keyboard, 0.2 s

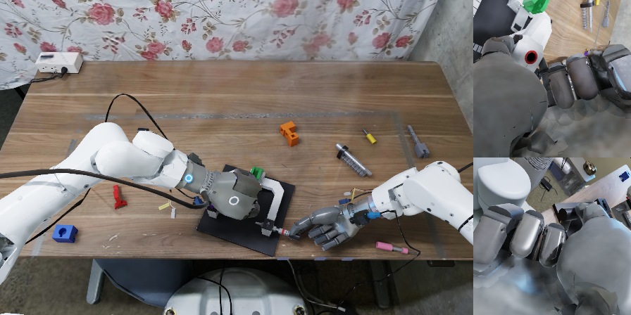R 134 803 303, -90 9 -42, -11 -99 3, 13, tips -47 -143 236, -47 -164 236, -18 -133 140, 0 -134 138, 15 -145 126. L 10 734 370, 22 75 63, 96 -5 -27, 42, tips -65 139 221, -67 193 221, -27 150 121, -12 153 121, 8 162 108. Camera 866, 0 84 55, 100 0 0

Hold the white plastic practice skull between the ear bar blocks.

R> x13 L> d4 f6 e1 x42
